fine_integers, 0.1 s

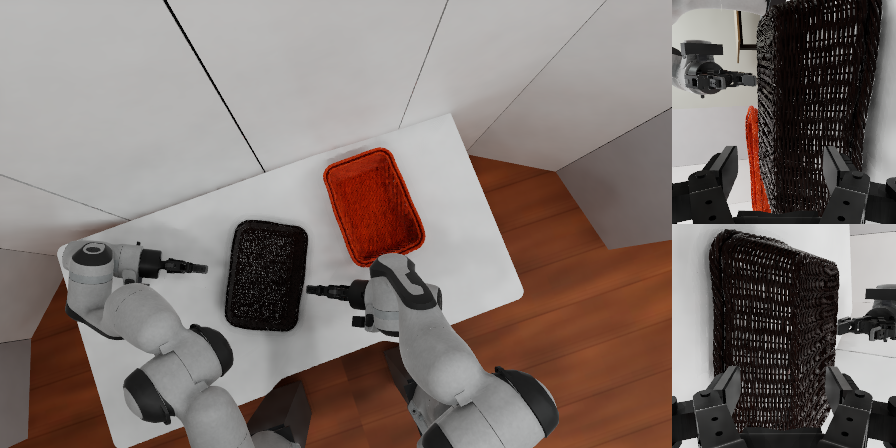R 382 -28 121, 36 80 -49, 20 44 87, 58. L 534 245 106, -40 -88 -24, 10 22 -97, 58. Camera 360 -69 1510, 12 -4 -99, -32 -95 0
38199,-2840,12060,5383,24811,14571,5822,53376,24493,10630,-4916,-22377,17496,5787

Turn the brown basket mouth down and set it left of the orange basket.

done
